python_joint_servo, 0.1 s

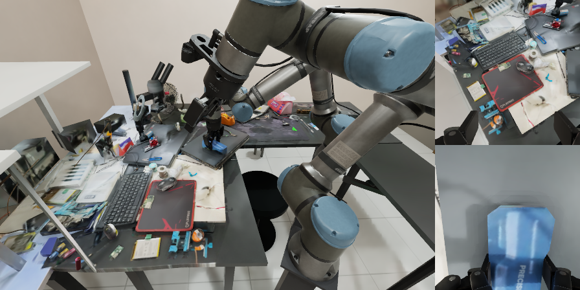R joints -52 -115 -100 -56 92 45, 551 -17 69, -1 -1 -100, -14 -99 1, 59. L joints -45 -54 -109 -85 71 40, 376 344 444, 50 1 -87, 1 -100 -1, 88. Camera 118 693 695, 40 -69 -60, -87 -50 0
right.servo_j([-0.911, -2.007, -1.748, -0.971, 1.600, 0.792])
right.gripper.move(0.059)
left.servo_j([-0.786, -0.939, -1.899, -1.490, 1.248, 0.706])
left.gripper.move(0.088)

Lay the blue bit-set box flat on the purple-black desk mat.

right.servo_j([-0.910, -1.982, -1.730, -1.009, 1.600, 0.793])
right.gripper.move(0.018)
